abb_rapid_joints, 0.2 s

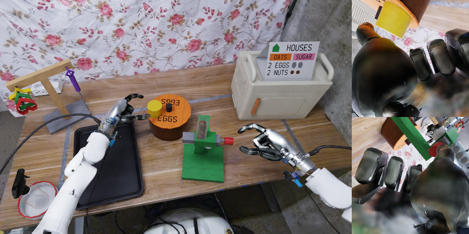R joints -117 -61 22 -127 19 19 -13, 392 -179 246, 25 95 -18, -97 25 0, 48, tips -2 -143 241, -2 -205 242, 9 -149 145, 31 -153 139, 49 -153 126. L joints 35 42 34 -77 -4 -16 -1, 657 135 158, 19 -89 -41, 98 20 0, 89, tips -43 124 228, -47 229 225, -17 158 128, 3 162 122, 21 171 111. Camera 48 100 885, 60 -10 -80, -16 -99 0
T_ROB_R: MoveAbsJ [-116.8,-60.8,21.9,-126.8,19.4,19.1,-12.9], vmax, fine, tool0;
T_ROB_R: g_MoveTo 47.9;
T_ROB_R: Set_thumb [-1.7,-143.4,240.9];
T_ROB_R: Set_index [-2.4,-204.6,242.3];
T_ROB_R: Set_middle [9.1,-149.2,144.8];
T_ROB_R: Set_ring [30.7,-152.5,138.6];
T_ROB_R: Set_little [49.4,-152.6,126.0];
T_ROB_L: MoveAbsJ [35.5,41.6,33.7,-76.5,-3.7,-16.5,-1.1], vmax, fine, tool0;
T_ROB_L: g_MoveTo 88.9;
T_ROB_L: Set_thumb [-43.4,123.8,228.5];
T_ROB_L: Set_index [-46.9,229.5,224.8];
T_ROB_L: Set_middle [-16.9,158.4,127.7];
T_ROB_L: Set_ring [3.3,161.9,121.9];
T_ROB_L: Set_little [20.6,170.8,110.8];

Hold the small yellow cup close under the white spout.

T_ROB_R: MoveAbsJ [-116.9,-60.7,22.0,-126.8,19.4,19.1,-12.9], vmax, fine, tool0;
T_ROB_R: g_MoveTo 47.5;
T_ROB_L: MoveAbsJ [34.9,40.0,34.7,-75.2,-2.5,-16.6,-0.1], vmax, fine, tool0;
T_ROB_L: g_MoveTo 87.6;
